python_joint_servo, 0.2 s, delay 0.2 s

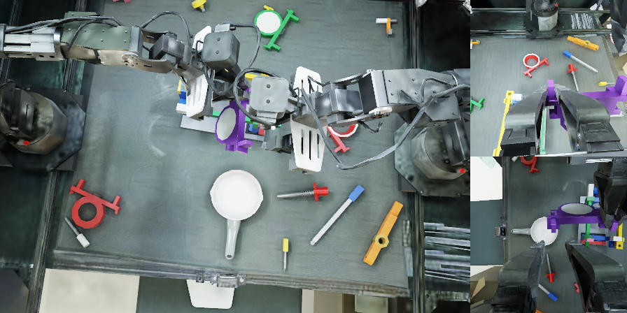R joints 11 -9 -5 -4 69 14, -76 -50 355, -5 57 -82, 100 0 -6, 26. L joints 4 -9 13 -10 32 8, 17 -13 305, -4 -81 -59, -100 1 6, 8. Camera -272 -11 1031, 23 1 -97, 7 -100 0
right.servo_j([0.195, -0.159, -0.092, -0.073, 1.199, 0.239])
right.gripper.move(0.026)
left.servo_j([0.068, -0.149, 0.219, -0.179, 0.556, 0.148])
left.gripper.move(0.008)

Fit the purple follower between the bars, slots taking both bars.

right.servo_j([0.195, -0.164, -0.092, -0.074, 1.199, 0.237])
left.servo_j([0.067, -0.146, 0.207, -0.171, 0.544, 0.142])
left.gripper.move(0.000)
